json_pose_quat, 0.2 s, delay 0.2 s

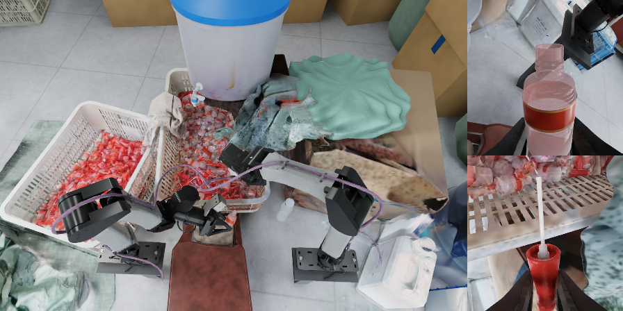R 279 -99 495, 54 -25 -80, 83 5 55, 17. L 89 9 430, -11 -90 -42, -79 -17 59, 29. Camera -164 -1 1324, 50 0 -86, 3 -100 2
{"right": {"position": [0.279, -0.099, 0.495], "rotation": [0.295, 0.680, 0.661, 0.113], "gripper": 0.017}, "left": {"position": [0.089, 0.009, 0.430], "rotation": [0.504, 0.741, -0.398, 0.195], "gripper": 0.029}}

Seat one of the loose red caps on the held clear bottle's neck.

{"right": {"position": [0.262, -0.092, 0.542], "rotation": [0.328, 0.523, 0.760, 0.206], "gripper": 0.000}, "left": {"gripper": 0.000}}
